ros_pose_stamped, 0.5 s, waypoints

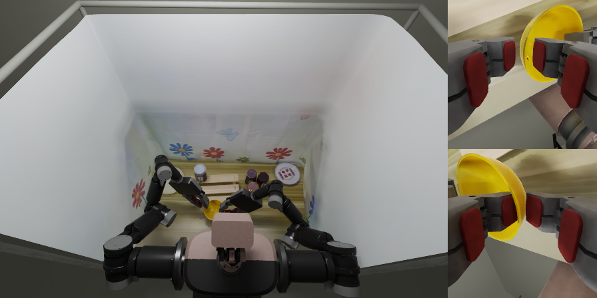R 300 39 101, -7 61 -79, -25 -78 -58, 14. L 331 146 134, -18 -41 -89, -25 -86 45, 28. Camera -84 18 1314, 57 2 -82, 2 -100 0
right_pose: {position: {x: 0.3004, y: 0.0389, z: 0.1005}, orientation: {x: -0.939, y: 0.110, z: 0.077, w: 0.315}}
right_gripper: {position: 0.0139}
left_pose: {position: {x: 0.3310, y: 0.1458, z: 0.1342}, orientation: {x: 0.962, y: -0.145, z: -0.058, w: 0.224}}
left_gripper: {position: 0.0283}

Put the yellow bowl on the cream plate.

right_pose: {position: {x: 0.3003, y: 0.0389, z: 0.1005}, orientation: {x: -0.940, y: 0.109, z: 0.076, w: 0.315}}
right_gripper: {position: 0.0136}
left_pose: {position: {x: 0.3243, y: 0.1334, z: 0.1050}, orientation: {x: 0.962, y: -0.146, z: -0.059, w: 0.223}}
left_gripper: {position: 0.0317}
